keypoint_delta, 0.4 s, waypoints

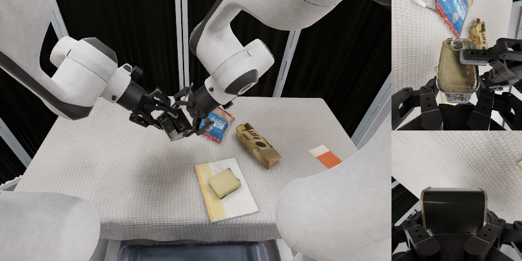R -62 497 565, -71 71 -1, 51 50 -70, 82. L -97 475 554, 71 71 2, 71 -71 2, 53. Camera 669, -1 69 73, 100 2 0

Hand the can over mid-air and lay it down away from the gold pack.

R518480499499498503503502496 L502500500483516499515483499
